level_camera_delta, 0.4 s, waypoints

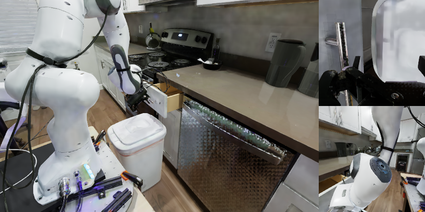R -105 531 920, 45 85 28, -72 53 -45, 87. Camera 360, 0 49 87, 100 0 0

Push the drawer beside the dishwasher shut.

R579499559502499497501
